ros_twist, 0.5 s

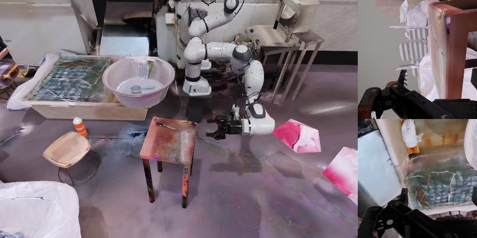R 348 -248 714, 49 1 -87, 4 100 4, 88. L -101 814 542, 99 11 -5, -6 9 -99, 88. Camera -31 1610 1371, 7 -71 -70, -99 -10 1

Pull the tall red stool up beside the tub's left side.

right_twist: {linear: {x: 0.000, y: 0.000, z: 0.000}, angular: {x: 0.00, y: 0.00, z: 0.00}}
right_gripper: {position: 0.088}
left_twist: {linear: {x: -0.011, y: 0.039, z: -0.084}, angular: {x: -0.16, y: -0.10, z: 0.11}}
left_gripper: {position: 0.088}
